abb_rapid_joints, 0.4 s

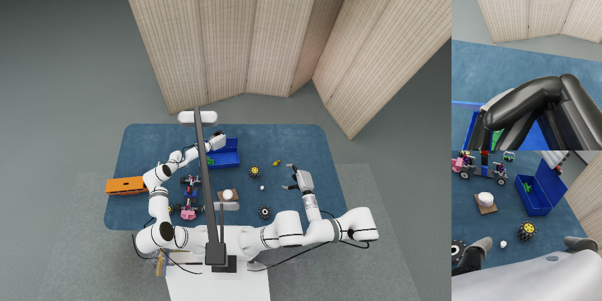R joints 2 -61 2 -112 -87 83 3, 308 -322 244, 42 72 -55, 90 -27 34, 98, tips -5 66 147, -11 154 152, -14 79 81, -30 80 71, -46 83 61. L joints -76 -97 3 -40 95 47 45, 599 42 188, 73 11 -68, 15 -99 1, 26, tips 0 91 123, 21 117 147, 18 80 81, 34 81 71, 54 79 71. Camera -100 -13 1288, 48 0 -88, -2 -100 -1
T_ROB_R: MoveAbsJ [2.2,-60.6,2.2,-111.5,-87.0,82.6,3.0], vmax, fine, tool0;
T_ROB_R: g_MoveTo 98.0;
T_ROB_R: Set_thumb [-5.0,66.2,146.7];
T_ROB_R: Set_index [-10.6,154.4,151.5];
T_ROB_R: Set_middle [-13.9,79.3,80.9];
T_ROB_R: Set_ring [-30.3,79.7,70.6];
T_ROB_R: Set_little [-45.9,83.0,61.1];
T_ROB_L: MoveAbsJ [-75.5,-97.0,3.5,-40.5,94.7,47.4,45.3], vmax, fine, tool0;
T_ROB_L: g_MoveTo 25.7;
T_ROB_L: Set_thumb [-0.3,91.1,122.9];
T_ROB_L: Set_index [20.5,116.7,146.8];
T_ROB_L: Set_middle [17.9,79.8,81.4];
T_ROB_L: Set_ring [33.5,80.9,70.6];
T_ROB_L: Set_little [54.3,79.4,70.9];

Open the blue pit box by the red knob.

T_ROB_L: MoveAbsJ [-76.2,-101.5,6.1,-29.4,97.7,49.0,37.1], vmax, fine, tool0;
T_ROB_L: g_MoveTo 19.3;
T_ROB_L: Set_index [20.5,117.3,146.9];
